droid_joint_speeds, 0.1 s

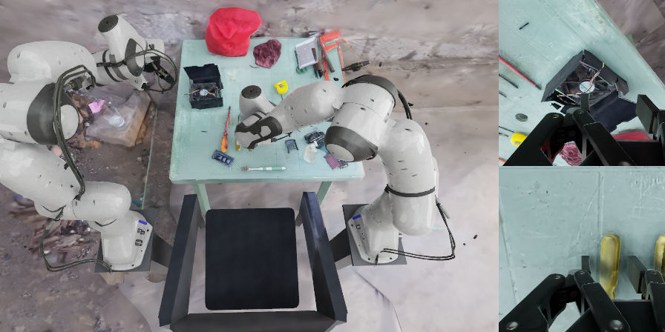R joints 70 33 -18 -117 18 147 39, 367 -13 16, 0 0 -100, 2 100 0, 45. L joints -3 -2 -10 -134 -20 148 46, 551 320 232, 24 -24 -94, 70 72 -1, 55. Camera -287 9 1135, 44 -1 -90, -2 -100 0

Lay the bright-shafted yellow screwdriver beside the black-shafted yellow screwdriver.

[0.08, -0.35, -0.12, -0.14, -0.15, -0.20, 0.07, 0.50, 0.00, 0.00, 0.00, 0.00, 0.00, 0.00, 0.00, 0.39]
